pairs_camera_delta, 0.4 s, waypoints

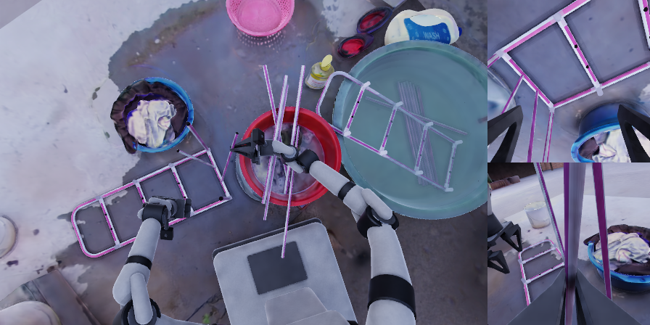R -35 -47 1008, -100 2 10, 1 -94 35, 7. L -253 155 1099, 0 1 100, -100 -9 1, 89. Camera 1384, 0 -11 -99

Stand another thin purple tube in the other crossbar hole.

R: position x=-45 y=+57 z=-16 rotation rx=+10.2 ry=+2.0 rz=-15.8 grip=-7 | L: position x=+0 y=+0 z=+0
